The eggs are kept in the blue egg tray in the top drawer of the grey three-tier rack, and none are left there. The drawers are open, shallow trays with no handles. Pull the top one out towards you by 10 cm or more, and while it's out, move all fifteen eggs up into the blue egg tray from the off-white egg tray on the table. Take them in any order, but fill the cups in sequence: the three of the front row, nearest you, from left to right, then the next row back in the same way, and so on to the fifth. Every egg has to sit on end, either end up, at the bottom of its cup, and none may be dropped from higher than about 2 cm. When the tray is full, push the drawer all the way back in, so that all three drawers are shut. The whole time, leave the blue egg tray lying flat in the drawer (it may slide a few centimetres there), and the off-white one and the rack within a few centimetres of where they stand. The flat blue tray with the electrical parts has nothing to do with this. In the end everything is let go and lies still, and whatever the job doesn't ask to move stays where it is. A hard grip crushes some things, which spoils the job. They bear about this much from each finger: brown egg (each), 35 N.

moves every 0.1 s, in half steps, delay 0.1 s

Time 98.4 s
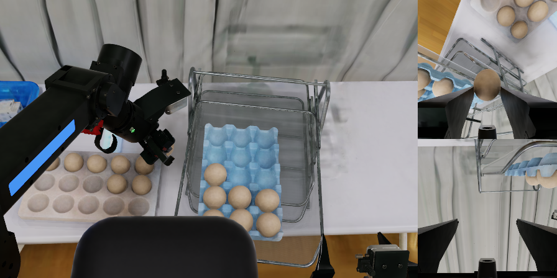C554 R557654320495511599400500495086 L489658367539587529440500580039

L622464472
L625480465
L603506463
L581524463
L548526477
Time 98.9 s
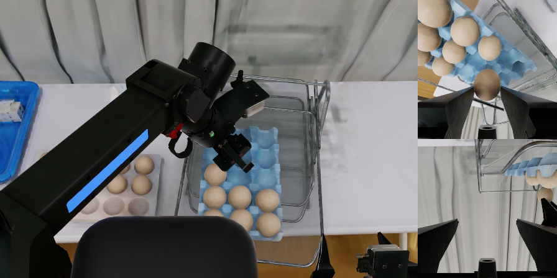C554 R557654320495511599400500495086 L516655357539588526441501581039

L529522490
L514510501
L508498507
L503494508
L504494506
